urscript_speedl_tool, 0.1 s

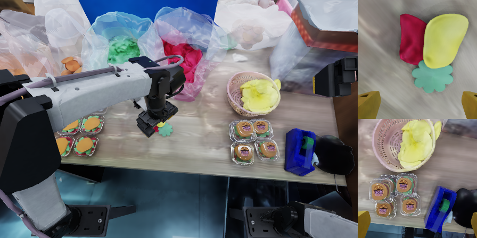R 350 260 217, 0 90 44, 100 -1 2, 94. L -67 507 244, -3 100 -3, 68 4 73, 77. Camera 569, 1 89 46, 100 -1 0

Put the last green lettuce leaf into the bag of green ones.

speedl(in_tool([0.000, 0.000, 0.000, 0.00, 0.00, 0.00]), a=5) # right
rq_move(0) # right
speedl(in_tool([-0.016, 0.005, 0.012, 0.01, -0.06, -0.02]), a=5) # left
rq_move(45) # left
